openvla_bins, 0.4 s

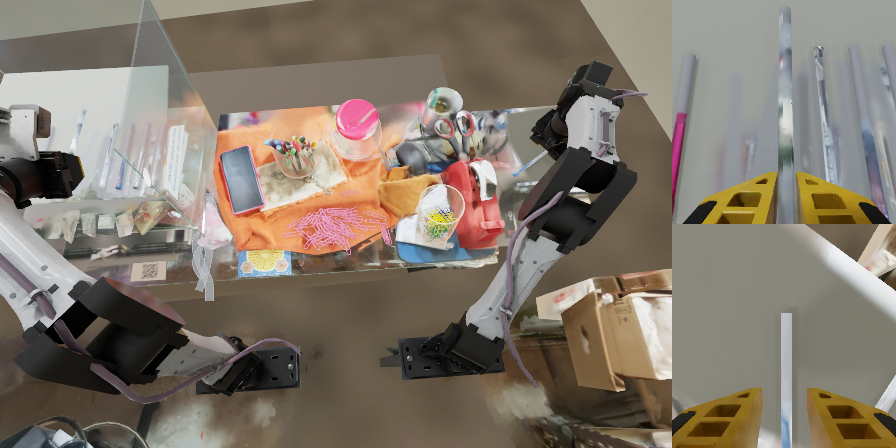R 516 -187 854, 30 15 94, 59 75 -30, 24. L -447 -98 584, -3 -36 93, 100 -2 3, 8. Camera 798, -1 -38 -93

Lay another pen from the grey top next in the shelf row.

128 130 136 129 128 129 61 128 127 135 128 128 127 0
